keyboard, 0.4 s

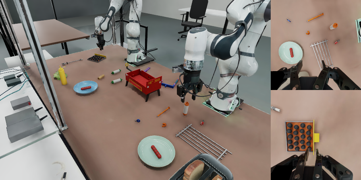R -392 696 1942, 0 100 0, 49 0 87, 23. L 276 532 720, 3 100 -8, 93 1 38, 60. Camera 806, 0 55 84, 100 0 0

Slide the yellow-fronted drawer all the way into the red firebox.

R> x1 L> d34 s31 i1 q7 x1
